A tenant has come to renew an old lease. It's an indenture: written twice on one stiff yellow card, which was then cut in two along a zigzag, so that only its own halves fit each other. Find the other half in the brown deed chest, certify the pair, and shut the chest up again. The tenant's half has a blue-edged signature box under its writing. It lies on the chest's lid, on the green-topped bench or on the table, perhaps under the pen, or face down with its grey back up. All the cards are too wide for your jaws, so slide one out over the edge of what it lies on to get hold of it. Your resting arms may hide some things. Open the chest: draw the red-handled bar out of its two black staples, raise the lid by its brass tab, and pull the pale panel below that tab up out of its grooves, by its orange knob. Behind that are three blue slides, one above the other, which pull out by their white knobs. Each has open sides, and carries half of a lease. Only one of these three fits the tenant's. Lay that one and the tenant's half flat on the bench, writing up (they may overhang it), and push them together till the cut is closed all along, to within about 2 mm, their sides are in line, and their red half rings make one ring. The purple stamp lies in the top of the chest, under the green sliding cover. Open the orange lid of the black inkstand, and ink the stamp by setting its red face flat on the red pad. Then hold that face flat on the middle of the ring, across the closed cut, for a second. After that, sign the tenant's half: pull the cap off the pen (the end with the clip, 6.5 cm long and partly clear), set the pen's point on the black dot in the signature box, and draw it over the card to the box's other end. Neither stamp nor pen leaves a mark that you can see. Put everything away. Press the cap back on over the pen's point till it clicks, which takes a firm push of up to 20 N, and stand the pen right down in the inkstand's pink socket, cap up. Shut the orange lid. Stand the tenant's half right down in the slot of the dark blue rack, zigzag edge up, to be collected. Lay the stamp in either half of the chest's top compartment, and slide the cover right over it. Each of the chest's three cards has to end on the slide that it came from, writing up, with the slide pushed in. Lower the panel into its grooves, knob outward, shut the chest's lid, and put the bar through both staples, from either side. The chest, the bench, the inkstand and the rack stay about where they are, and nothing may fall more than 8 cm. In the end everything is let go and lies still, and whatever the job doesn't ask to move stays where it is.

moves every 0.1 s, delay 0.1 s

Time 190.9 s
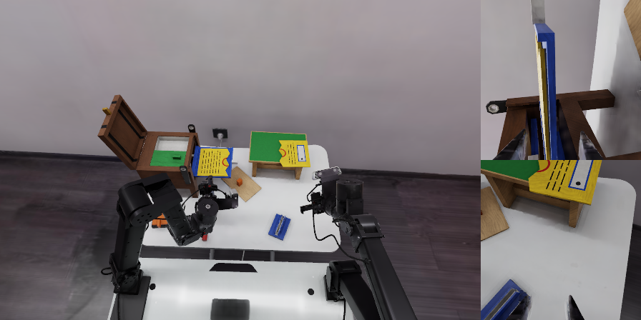C555 R553703359476567570595502530024 L470721380504521598501598479037

R445506540506464501500 L471485486493489482500
R446503539507465502500 L471489485492489482500
R446503538506465502500 L474490486492490482500
R446505536506465502500 L475491486492491482500
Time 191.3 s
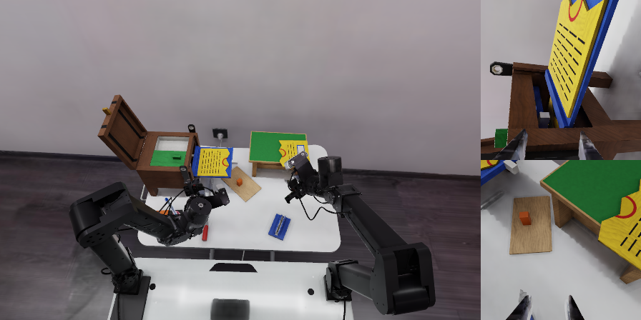C555 R534708375448565555574503567024 L461713375498528596525593473037

R447508532503464502500 L475494485491491482500
R448511527501464502500 L475494485491491482500
R452510524500467502500 L473494485491490481500
R455509521500469502500 L472492485491489480500
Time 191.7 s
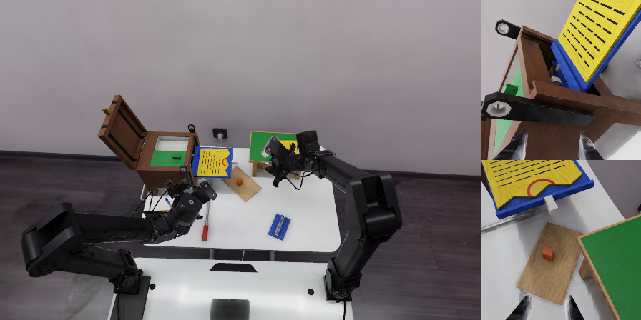C555 R515712390428563529539502592024 L452708370496538592549581469037

R461506518500473503500 L470491483491487478500
R465506513500476503500 L468492481490486477500
R470509508501485502500 L463493479489485474500
R473512506503492501500 L460493477488483471500
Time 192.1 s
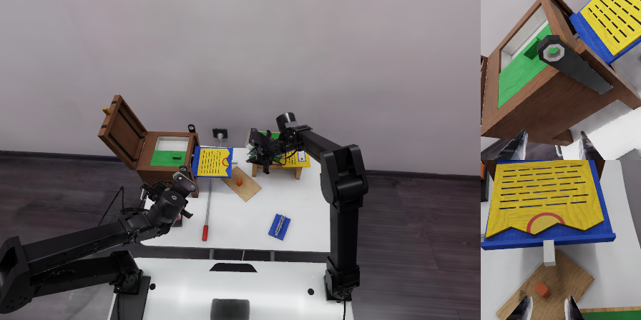C555 R501716400422562508510501599024 L440703364494549587575560472037

R476512503502497501500 L460495475487483470500
R478512503 L462497475487484470500
R475507500500499502500 L470500478489488474500
R469502498499499505500 L478502482491491479500
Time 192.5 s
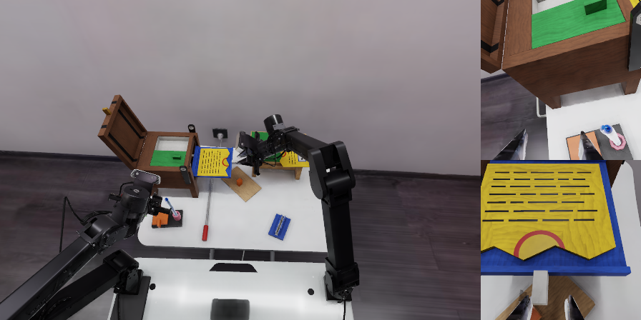C555 R492722401421561505505498600024 L424699357497561579596523486037

R458496498499499509500 L482501487493493483500
R450494497499498512500 L483498491496493485500
R446493497499498513500 L492497496498497491500
R446492497499499513500 L500499498499501496500
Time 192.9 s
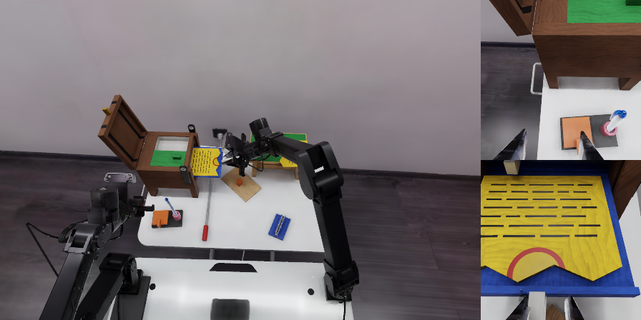C555 R478723402416555505505498600024 L416699352501567575600501498037

R447492498499499513500 L503500500
R447492498499499513500
R453492499499499511500
R458492499500500510500
